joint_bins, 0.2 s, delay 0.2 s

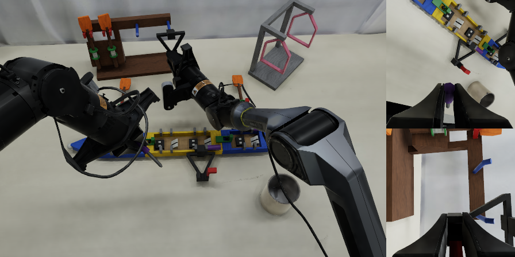R joints 32 142 -91 0 -40 -86, 559 39 117, 84 53 -11, 12 1 99, 16. L joints -29 82 -67 -15 60 -62, 254 91 230, 16 -35 -92, 55 -74 38, 12. Camera -12 7 713, 52 -2 -85, -2 -100 2

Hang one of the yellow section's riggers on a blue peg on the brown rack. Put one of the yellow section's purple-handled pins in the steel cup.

126 134 115 126 134 128 0 128 128 128 128 128 128 0
